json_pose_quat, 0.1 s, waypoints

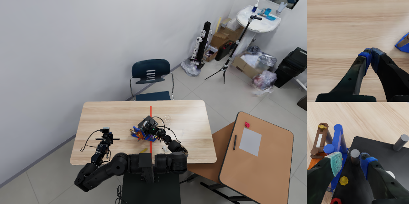R 350 66 119, 45 76 -48, 86 -51 0, 24. L 266 294 217, 77 -2 -63, -2 -100 0, 0. Camera -172 -30 1359, 53 0 -85, -1 -100 -1
{"right": {"position": [0.350, 0.066, 0.119], "rotation": [0.252, -0.746, -0.425, -0.446], "gripper": 0.024}, "left": {"position": [0.266, 0.294, 0.217], "rotation": [0.004, 0.903, -0.010, 0.429], "gripper": 0.000}}

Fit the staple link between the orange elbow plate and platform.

{"right": {"position": [0.339, 0.047, 0.125], "rotation": [0.249, -0.751, -0.424, -0.440], "gripper": 0.025}, "left": {"position": [0.267, 0.294, 0.218], "rotation": [0.002, 0.905, -0.007, 0.425]}}
